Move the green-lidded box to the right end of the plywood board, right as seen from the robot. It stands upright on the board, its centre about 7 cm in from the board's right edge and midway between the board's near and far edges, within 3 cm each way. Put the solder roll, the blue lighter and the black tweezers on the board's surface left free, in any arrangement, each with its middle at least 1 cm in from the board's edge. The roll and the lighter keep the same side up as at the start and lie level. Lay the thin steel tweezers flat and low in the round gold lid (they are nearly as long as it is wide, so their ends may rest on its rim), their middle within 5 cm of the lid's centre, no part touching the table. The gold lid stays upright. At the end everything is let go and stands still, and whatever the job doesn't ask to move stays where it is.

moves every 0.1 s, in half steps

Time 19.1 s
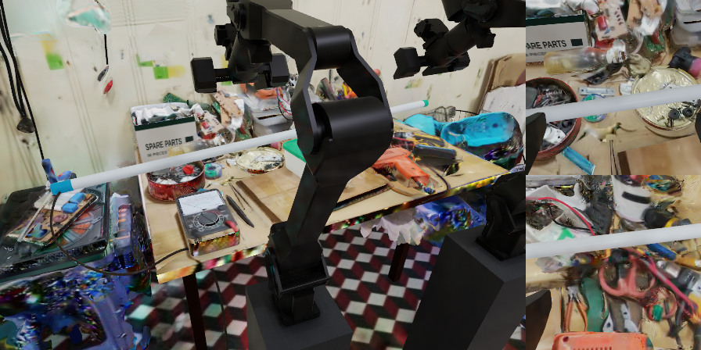C531 R594546462476564573595498532086 L483544425475563573595502532087

L511516503492516500500
L525530507485532500500
L538546509478550502500
L545554512474558504500
L547558511475564506500
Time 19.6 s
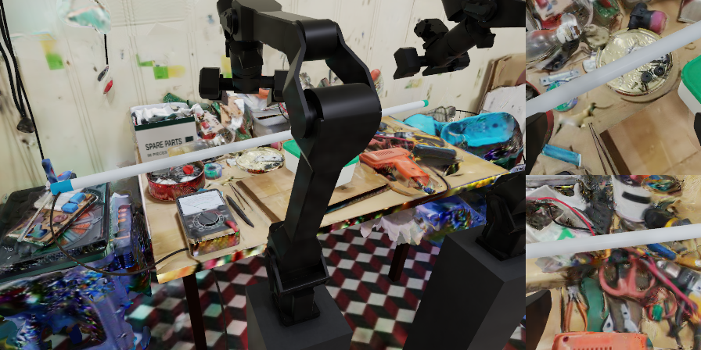C531 R594546462476564573595498532086 L491554427499575566600505496086

L545560512475564506500
L545558512477562507500
L547560511477562507500
L547560511478564509500
L547560511480564510500
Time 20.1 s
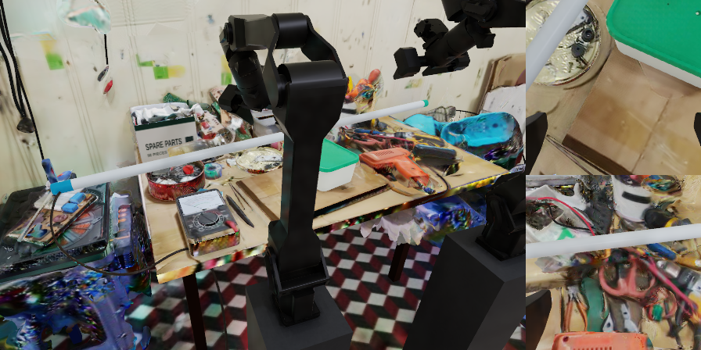C531 R594546462476564573595498532086 L503569429526587542582504442086

L547560511483564511500
L545560512483564511500
L536548510486552510500
L527536507492540509500
L514518504497520505500
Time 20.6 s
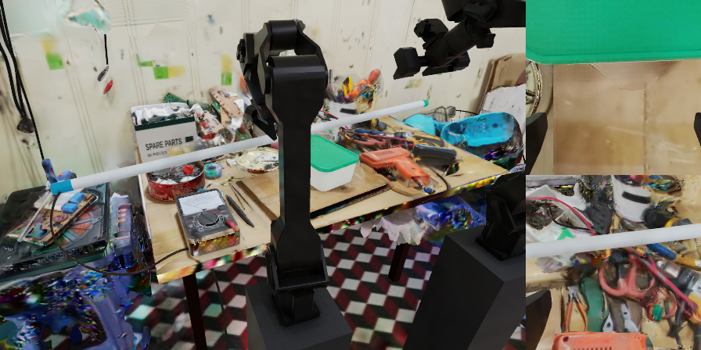C531 R594546462476564573595498532086 L513581431533593519548501413086

L502506501
L498500501
hold
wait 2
L505526503500498500500
L509554503500496500500
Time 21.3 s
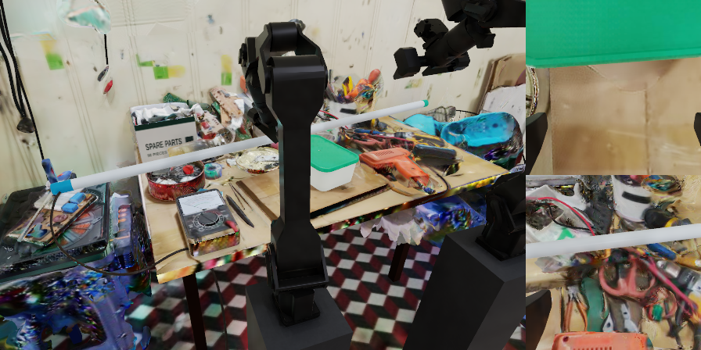C531 R594546462476564573595498532086 L513585431532593519548501412086

L519570507
L524570512498496501500
L530546518
L535522521
L543504518501500498500
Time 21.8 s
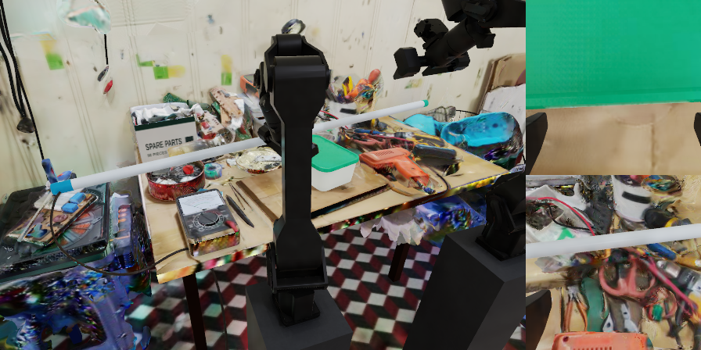C531 R594546462476564573595498532086 L521596434532593518550500413086

L548500515501502498500
L552500514
L556500512500504500500
L556500512
L555498511500504500500
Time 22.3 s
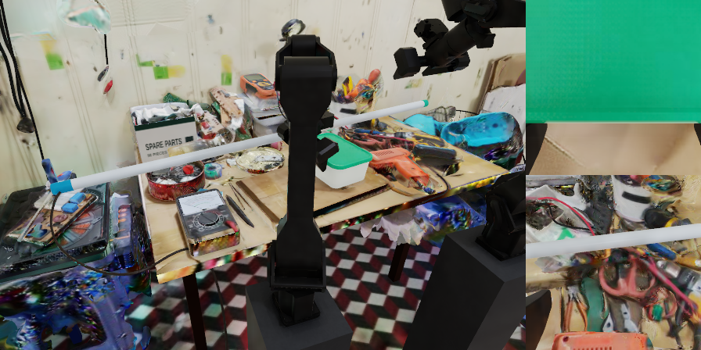C531 R594546462476564573595498532086 L533597437532593518548501412086

L553498509
L550498508499504498500
L531500505
L511500503
hold
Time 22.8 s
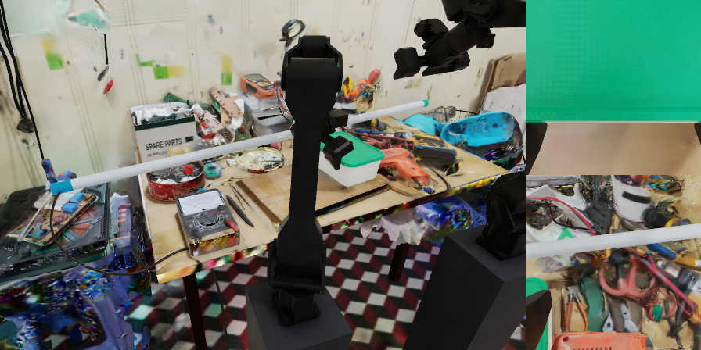C531 R594546462476564573595498532086 L541596439533593517547500411087

hold
hold
L477490486500492500460
L452480473500482500460
L428478455500462500460
L416482444498446501472
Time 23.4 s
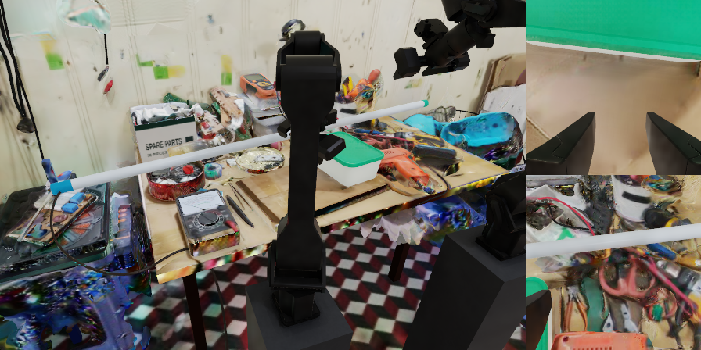C531 R594546462476564573595498532086 L531593432529593522561500421028

L418494441498436499494
L423500444498434499500
L427504445498434499500
L428506442498434499500
L428506442498434501500
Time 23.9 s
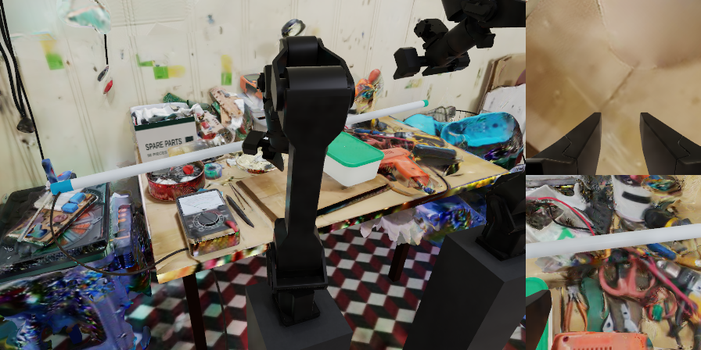C531 R594546462476564573595498532086 L512592418513594533594499466022

L428506442498434501500
L428510447498434499500
L428514448498434499500
L429520452498434501500
L430528454498434501500
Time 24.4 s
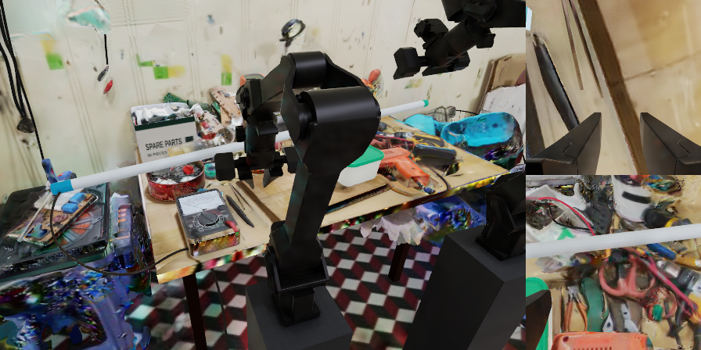C531 R594546462476564573595498532086 L494596405493594533597499523022

L442526465498448501500
L455524474498460501500
L478512488500480500500
L492504494500492500500
hold
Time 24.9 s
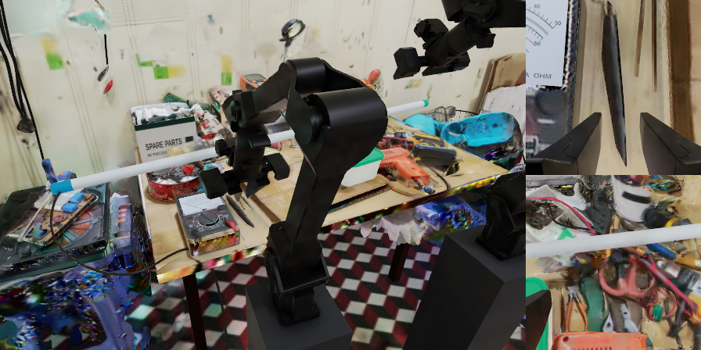C531 R594546462476564573595498532086 L487599401485594529589500545022

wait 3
L497522505502498499500
L495544512502496499500
L495556512500494500500
L495552510500494500500
L496538507
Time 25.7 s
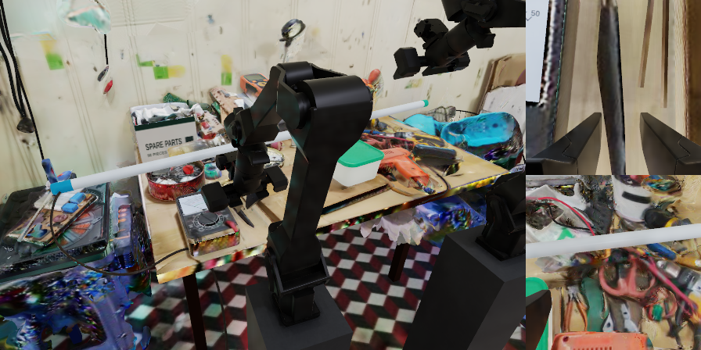C531 R594546462476564573595498532086 L486609403484594530588500547022

L497526505
L499516502
L500510500
L500506500
hold
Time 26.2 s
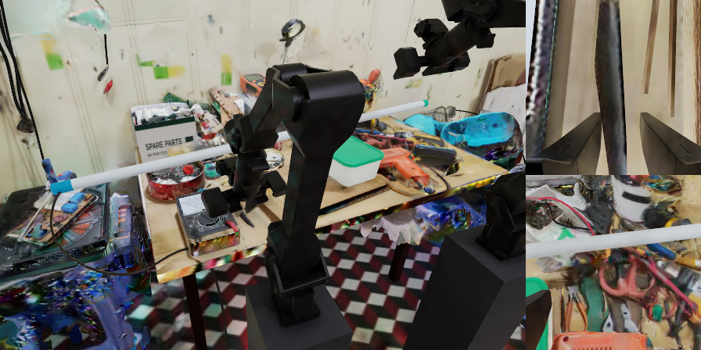C531 R594546462476564573595498532086 L486613403484594530588500548022

hold
hold
hold
L499500498500500500478
L500500500500500500478
L502500499500500500490
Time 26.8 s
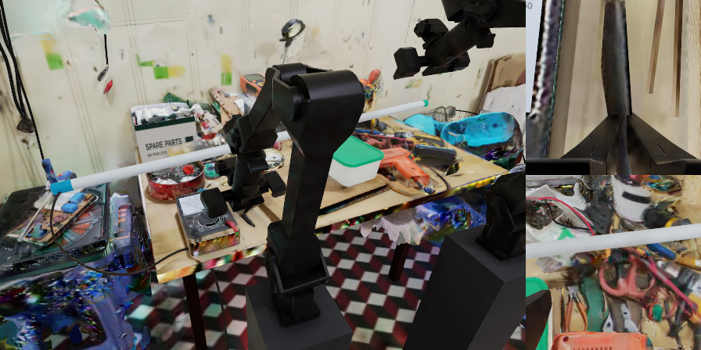C531 R594546462476564573595498532086 L485613403484594529588500548003

L500494500
L499496498
L498496499
L498468501
L500440500
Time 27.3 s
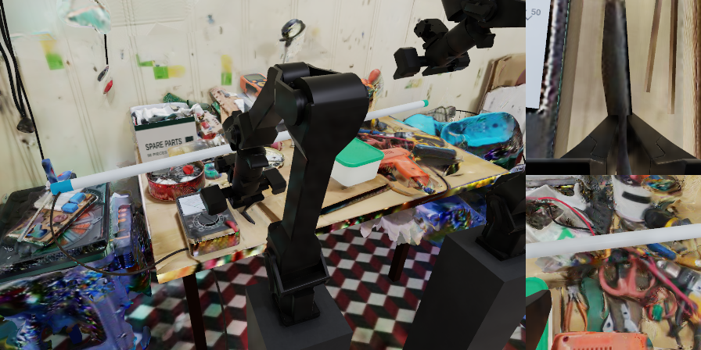C531 R594546462476564573595498532086 L485609403484594529588500548003

L529434521
L561448536
L571480541
L568508540
L541528525
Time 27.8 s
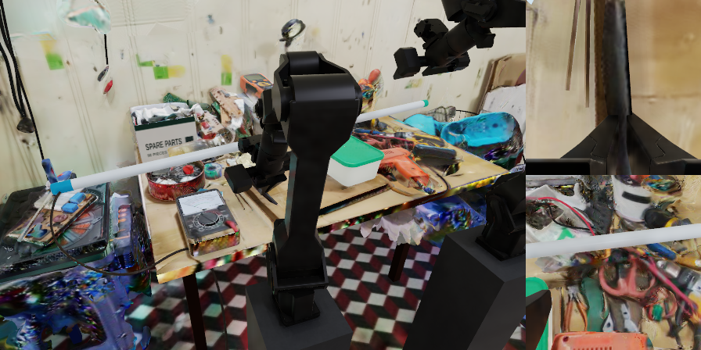C531 R594546462476564573595498532086 L499603411484594529588500548003

L514532511
L498524501
L500508500
hold
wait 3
L498492501502500499514
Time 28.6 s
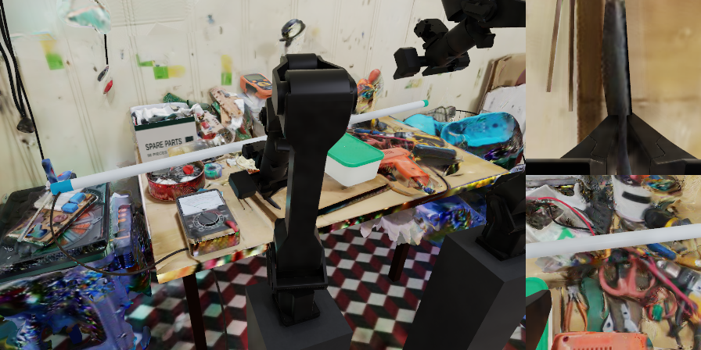C531 R594546462476564573595498532086 L500606411484594529588500548003

L498482501502500499513
L496462499507504504512
L492446500514508506500
L457464496520512511500
L423488494522512512500
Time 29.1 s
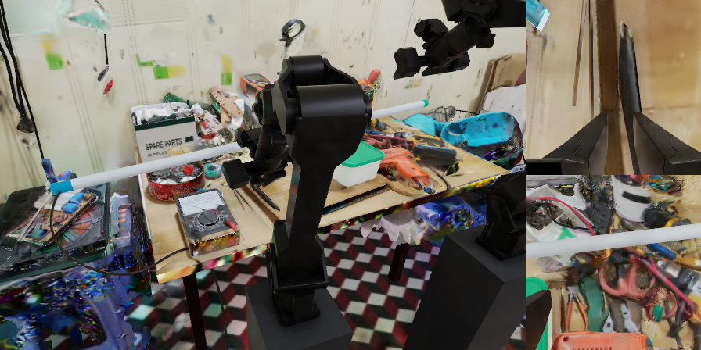C531 R594546462476564573595498532086 L494598411481590540590500543015

L427504493516512510500
L444504494512510507500
L472502498507504504500
L491502498
hold
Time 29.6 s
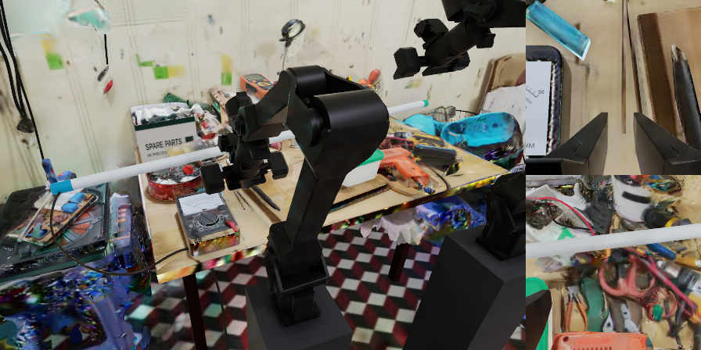C531 R594546462476564573595498532086 L485599410480585548593500538015

hold
hold
L500528500
L501556502500502500500
L501562502
L499552502
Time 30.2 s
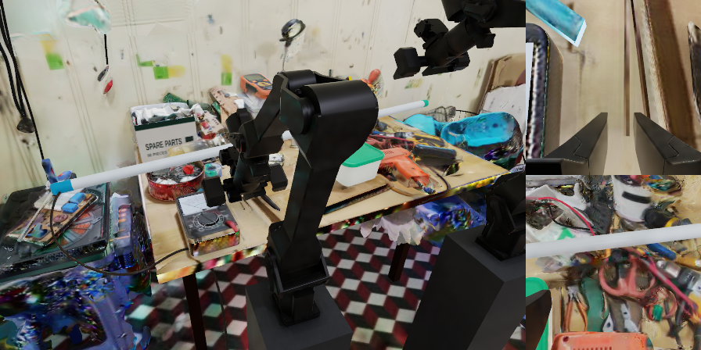C531 R594546462476564573595498532086 L485608411480585548593500538015

L501534502
L500520500
L500510500
L500508500
L500504500
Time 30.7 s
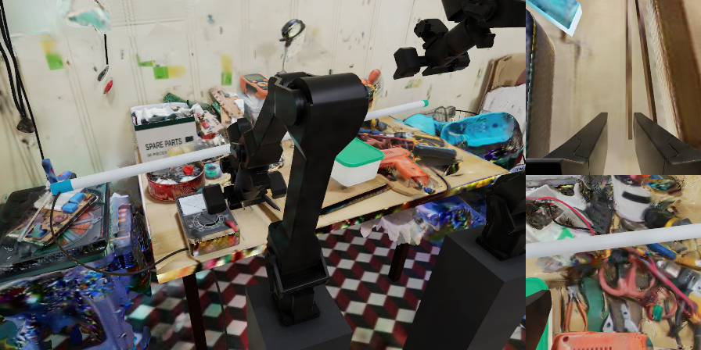C531 R594546462476564573595498532086 L485612411480585549593500538015

L500504500
hold
hold
L500502500499502498485
L500502500499502498485
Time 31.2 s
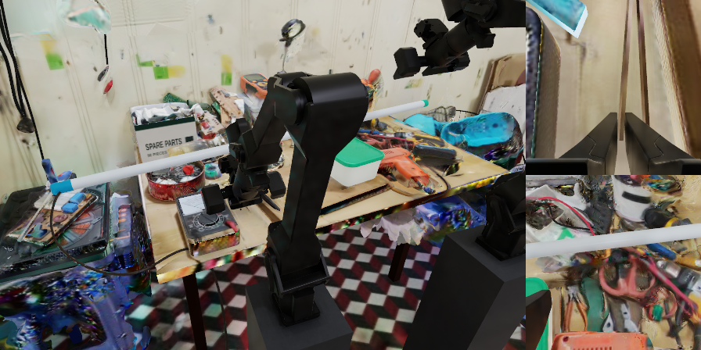C531 R594546462476564573595498532086 L484612411479585549592501538003

L502502499
L504502499
L502502499
L504502501
L504478501
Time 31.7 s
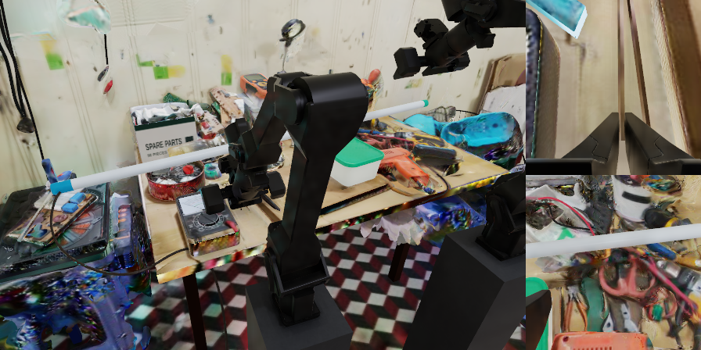C531 R594546462476564573595498532086 L484612411480585549593500537002

L504452499
L512438519500498500498
L522440537
L539462561502494499498
L549484579502494499498
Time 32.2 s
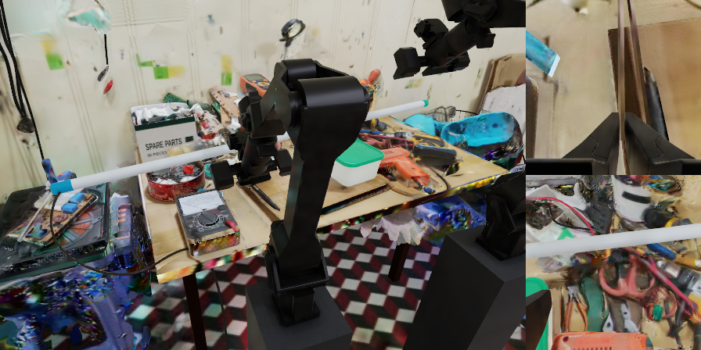C531 R594546462476564573595498532086 L491601419480586548592500539002

L555496588502494499498
L555496588502492499498
L552496585502492499498
L552494585502492499498
L541496567
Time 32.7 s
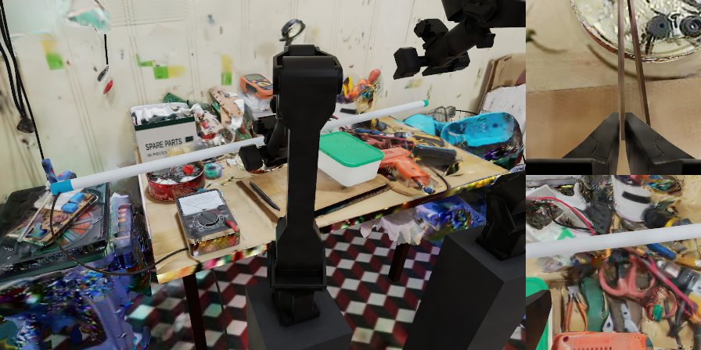C531 R594546462476564573595498532086 L504601440477585547590500544002

L532496551
L516498526
L505498509
hold
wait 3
L488504522502500501498
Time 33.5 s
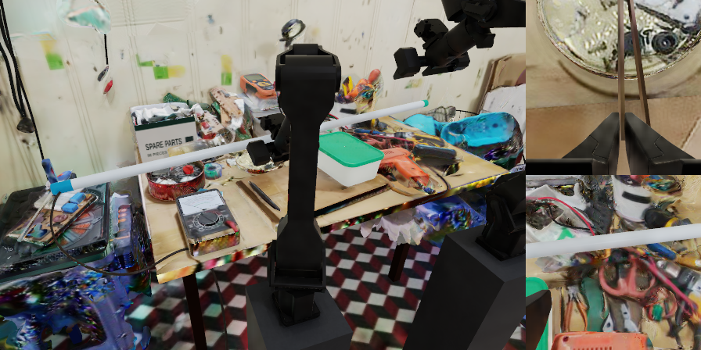C531 R594546462476564573595498532086 L507601446477585547590500544002

L477508542505502503498
L470512553507502502498
L472512554507504504498
L474516547507504504498
L479518542505504503498
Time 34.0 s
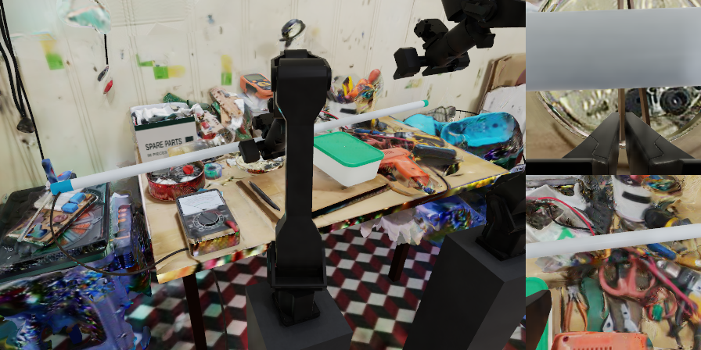C531 R594546462476564573595498532086 L500605457476582552591500542002

L488522522
L494520508
L500524500
L500524500
L500514500
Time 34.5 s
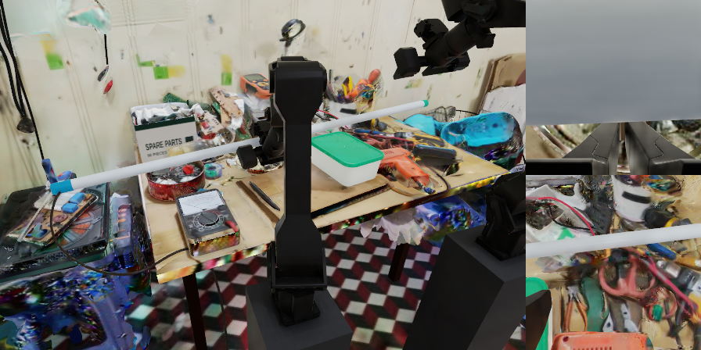C531 R594546462476564573595498532086 L499610459476582552591500542002

L502504499
hold
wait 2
L499490498500500500514
L501478498500500500508
L511462474498498499507
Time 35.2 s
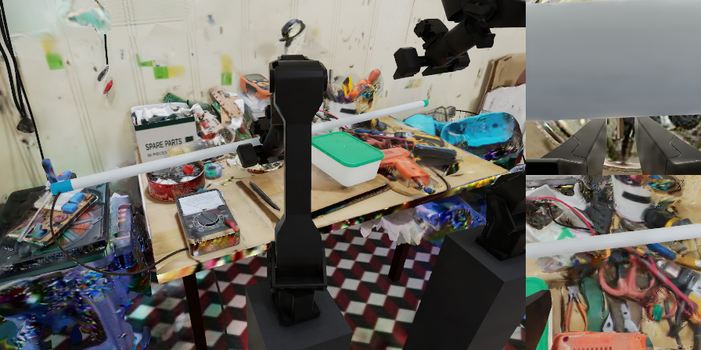C531 R594546462476564573595498532086 L500608458476582552591500542010

L521454452494498495494
L521456423487496491505
L513462404482492489500
L464480415480490489500
L420494434481492491500
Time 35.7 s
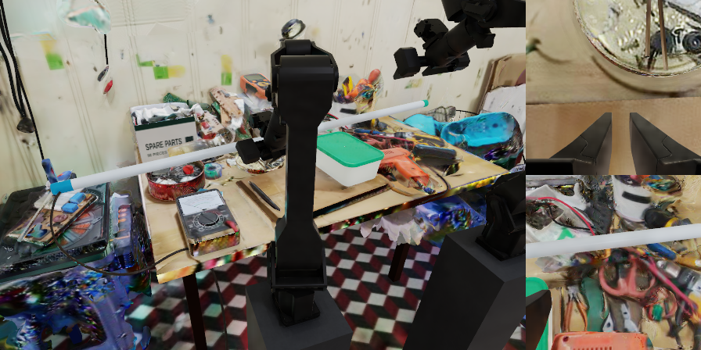C531 R594546462476564573595498532086 L498599440480589540588499547010

L395502448481494491500
L394502452483494493500
L395500456485494492500
L395502456483494493500
L416502465487494491500
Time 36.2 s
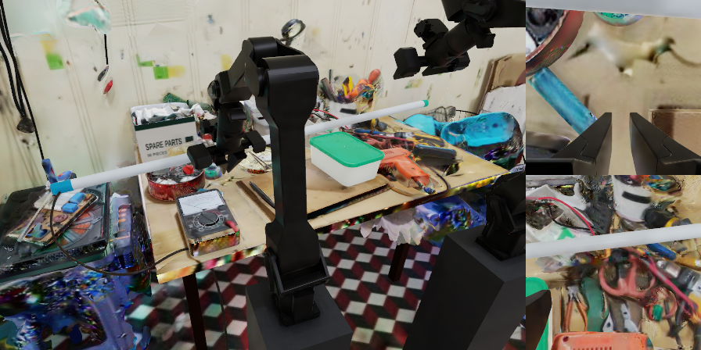C531 R594546462476564573595498532086 L472599429484595526585500552010

L435502471489496493500
L467500487495498497500
L490498495
hold
hold
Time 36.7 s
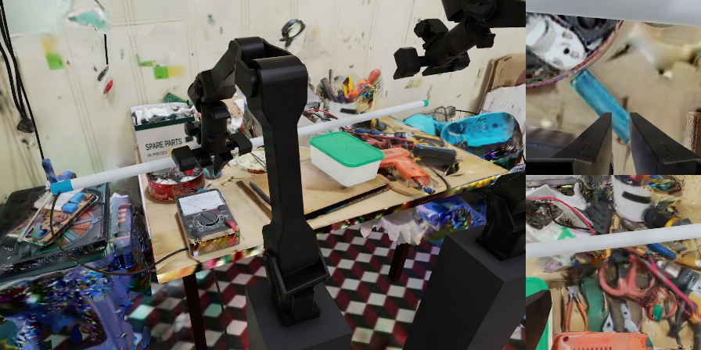C531 R594546462476564573595498532086 L466599426486596523585500553010

hold
hold
L498512501500498500540
L497522503500496500540
L497528505500496500540
L497528505500496500534
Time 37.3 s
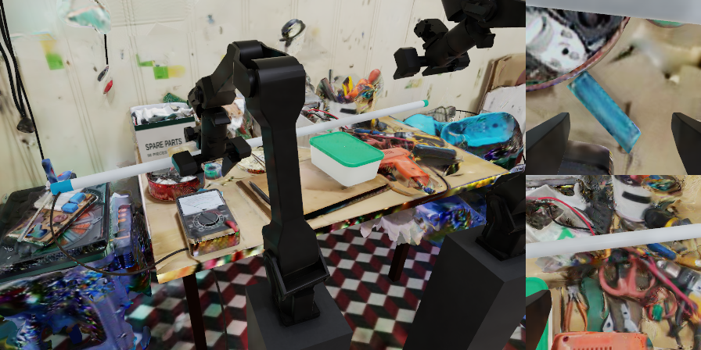C531 R594546462476564573595498532086 L466603427486596522584500555067

L497528505500496500520
L495528506500496500505
L497524503
L499522502
L499520502
